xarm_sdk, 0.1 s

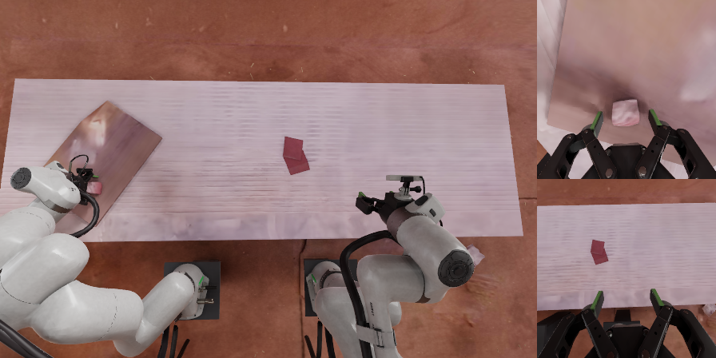R 344 -362 381, 46 -1 -89, 1 -100 2, 91. L 404 714 16, 0 -1 -100, 100 -7 0, 91. Camera 295 3 1132, 13 -5 -99, -1 -100 5
right.set_servo_cartesian([344.4, -361.6, 380.8, 178.6, -27.4, 1.4])
right.set_gripper_position(850)
left.set_servo_cartesian([403.8, 713.8, 16.2, 179.7, 0.3, 85.9])
left.set_gripper_position(850)

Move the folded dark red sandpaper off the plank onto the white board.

left.set_servo_cartesian([403.7, 711.7, 10.1, 179.8, 0.2, 85.8])
left.set_gripper_position(767)
